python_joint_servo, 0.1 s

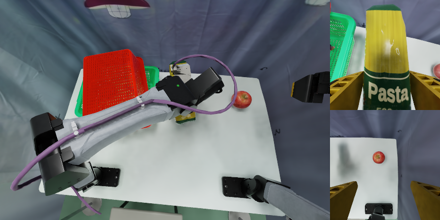R joints -14 78 98 -84 -6 -12, 275 -358 304, 45 1 -89, 0 -100 -1, 93. L joints -55 115 99 -50 -30 -59, 339 -30 154, 62 0 -79, 15 -98 12, 74. Camera 93 6 612, 34 5 -94, 7 -100 -3
right.servo_j([-0.238, 1.360, 1.708, -1.462, -0.113, -0.209])
right.gripper.move(0.093)
left.servo_j([-0.963, 2.009, 1.734, -0.874, -0.525, -1.033])
left.gripper.move(0.074)

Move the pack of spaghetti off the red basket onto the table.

left.servo_j([-1.010, 2.147, 1.625, -0.746, -0.537, -1.042])
left.gripper.move(0.033)
